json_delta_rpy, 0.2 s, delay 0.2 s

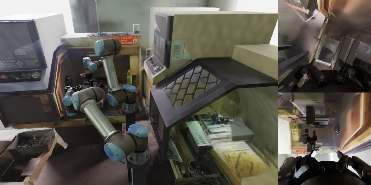R -507 499 515, 1 100 0, -100 1 0, 88. L -389 684 400, 0 2 -100, -33 94 1, 87. Camera -108 -1063 1223, 13 88 -47, 99 -14 0

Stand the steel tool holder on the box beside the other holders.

{"left": {"position": {"x": 0.7, "y": -0.3, "z": 1.9}, "rotation": {"roll": -0.1, "pitch": 0.0, "yaw": -7.5}, "grip": 1.00}}
